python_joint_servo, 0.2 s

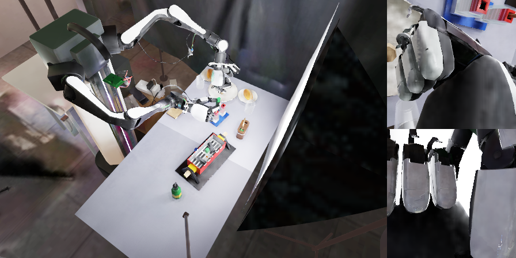R joints -27 -129 94 67 85 -48, 491 236 178, 46 81 36, -88 47 7, 9, tips 34 87 69, 35 51 74, 22 74 4, 40 70 -7, 51 71 -24. L joints 39 -45 98 109 -66 34, 459 453 104, -3 57 -82, 5 -82 -58, 79, tips 30 -119 86, 32 -15 89, 20 -70 21, 33 -71 6, 48 -69 -7. Camera 799 -554 1161, -28 49 -83, 87 50 0
right.servo_j([-0.467, -2.246, 1.635, 1.178, 1.487, -0.829])
right.gripper.move(0.009)
right.move_thumb(0.034, 0.087, 0.069)
right.move_index(0.035, 0.051, 0.074)
right.move_middle(0.022, 0.074, 0.004)
right.move_ring(0.040, 0.070, -0.007)
right.move_little(0.051, 0.071, -0.024)
left.servo_j([0.676, -0.792, 1.703, 1.911, -1.154, 0.597])
left.gripper.move(0.079)
left.move_thumb(0.030, -0.119, 0.086)
left.move_index(0.032, -0.015, 0.089)
left.move_middle(0.020, -0.070, 0.021)
left.move_ring(0.033, -0.071, 0.006)
left.move_little(0.048, -0.069, -0.007)

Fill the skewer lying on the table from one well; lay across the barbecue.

right.servo_j([-0.497, -2.272, 1.677, 1.174, 1.471, -0.817])
right.gripper.move(0.000)
left.gripper.move(0.084)
left.move_index(0.033, -0.016, 0.089)
